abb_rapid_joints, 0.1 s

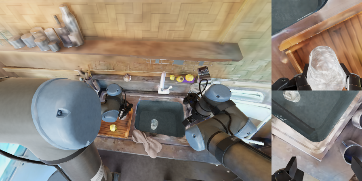R joints -62 -80 -139 -50 90 -6, 355 -263 372, 0 0 -100, 55 -84 0, 88. L joints -88 -110 -134 -26 90 119, 422 184 251, 1 0 -100, -89 46 0, 52. Camera 74 2 1055, 57 10 -82, 12 -99 -4
T_ROB_R: MoveAbsJ [-62.0,-80.3,-139.1,-50.4,90.0,-6.1], vmax, fine, tool0;
T_ROB_R: g_MoveTo 87.6;
T_ROB_L: MoveAbsJ [-87.8,-109.8,-134.3,-25.6,89.9,118.5], vmax, fine, tool0;
T_ROB_L: g_MoveTo 52.2;

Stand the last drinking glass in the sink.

T_ROB_R: MoveAbsJ [-61.5,-80.1,-139.9,-47.8,90.4,-3.9], vmax, fine, tool0;
T_ROB_R: g_MoveTo 81.6;
T_ROB_L: MoveAbsJ [-87.7,-108.2,-133.9,-27.9,89.8,118.7], vmax, fine, tool0;
T_ROB_L: g_MoveTo 12.1;
